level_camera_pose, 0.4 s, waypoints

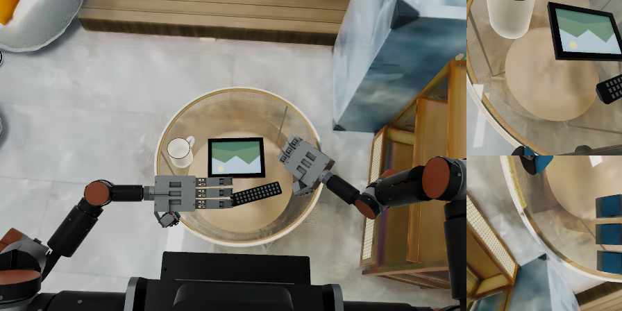R 231 1150 395, 49 86 12, 24 0 -97, 68, tips -101 -54 143, -117 -137 144, -90 -153 141, -64 -172 138. L -140 1125 281, -6 96 28, 86 -9 50, 139, tips -104 37 147, -154 200 130, -123 216 130, -93 232 128. Camera 1236, -1 93 37, 100 1 0
R558788349549586512524500403068t500500500i500500500m500500500r500500500 L465781320494596528586491550139t500500500i500500500m500500500r500500500

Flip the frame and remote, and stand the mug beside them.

R558788349549586512524500403070 L461793317481598507577511562142i500499500r500499500
